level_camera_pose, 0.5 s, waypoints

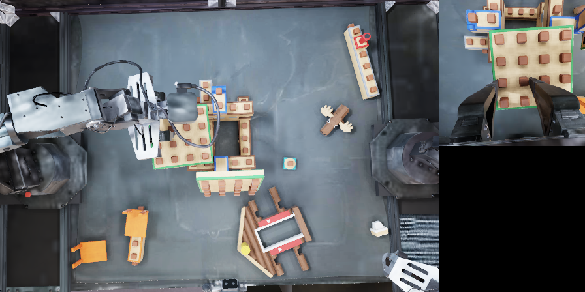R 365 666 -199, 0 100 -1, 88 -1 -48, 58. L -109 658 95, 37 93 4, 12 0 -99, 45. Camera 856, -1 100 7, 100 1 0
R591667200500600499588499452058 L473664274537593504512500401045

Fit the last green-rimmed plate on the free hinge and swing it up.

L498661287540592502504500400000
